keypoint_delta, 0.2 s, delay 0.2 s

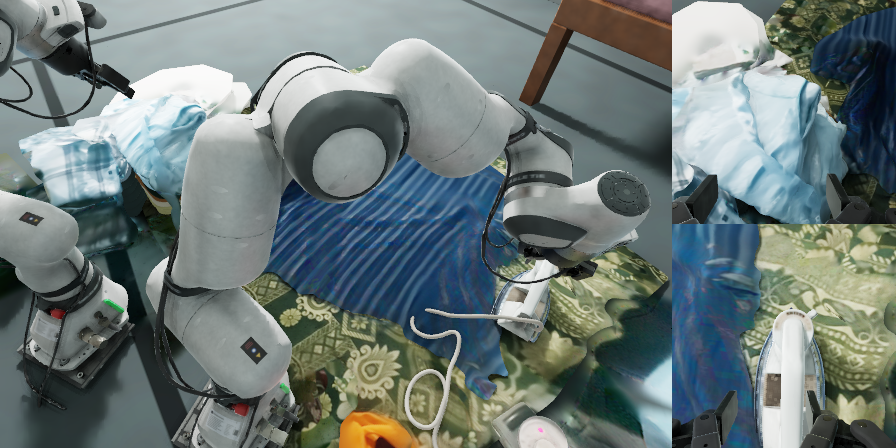R 455 698 439, 19 94 27, 82 0 -58, 60. L -496 472 765, 19 87 45, 91 2 -41, 89. Camera 881, 0 78 63, 100 0 0

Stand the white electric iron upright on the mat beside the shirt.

R536501527472511469478512462
